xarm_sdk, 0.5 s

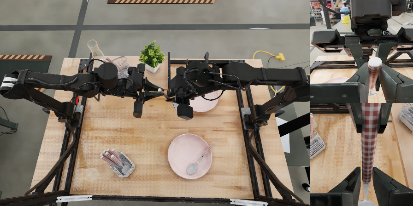R 3 -26 293, 0 73 -69, 100 -1 0, 13. L 3 6 344, -1 -98 -18, -100 1 1, 11. Camera -271 9 910, 38 3 -92, 2 -100 -2
right.set_servo_cartesian([2.7, -26.0, 292.9, -179.8, -46.7, 89.5])
right.set_gripper_position(138)
left.set_servo_cartesian([3.2, 6.4, 344.1, 177.5, -79.8, -88.2])
left.set_gripper_position(113)

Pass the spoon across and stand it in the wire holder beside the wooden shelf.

right.set_servo_cartesian([-4.7, -62.3, 312.7, -174.4, -44.3, 82.8])
right.set_gripper_position(359)
left.set_servo_cartesian([13.8, 40.0, 367.6, 174.9, -79.5, -84.5])
left.set_gripper_position(0)
